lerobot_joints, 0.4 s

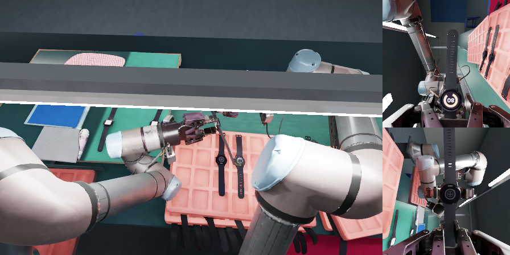R joints 73 -52 65 -13 -35 -89, 579 -113 310, -29 96 0, 1 1 100, 19. L joints 53 -60 114 -234 -126 -89, 511 -110 313, 30 -96 1, 0 -1 -100, 60. Camera 118 -58 899, 54 3 -84, 5 -100 0
{"right_j1.pos": 73.0, "right_j2.pos": -51.8, "right_j3.pos": 64.6, "right_j4.pos": -13.0, "right_j5.pos": -34.6, "right_j6.pos": -88.9, "right_grip.pos": 21, "left_j1.pos": 52.8, "left_j2.pos": -59.7, "left_j3.pos": 114.0, "left_j4.pos": -234.4, "left_j5.pos": -126.1, "left_j6.pos": -89.4, "left_grip.pos": 68}

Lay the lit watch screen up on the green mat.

{"right_j1.pos": 72.9, "right_j2.pos": -51.8, "right_j3.pos": 64.6, "right_j4.pos": -12.8, "right_j5.pos": -34.6, "right_j6.pos": -89.0, "right_grip.pos": 0, "left_j1.pos": 51.6, "left_j2.pos": -59.0, "left_j3.pos": 112.6, "left_j4.pos": -233.0, "left_j5.pos": -124.9, "left_j6.pos": -89.0, "left_grip.pos": 22}
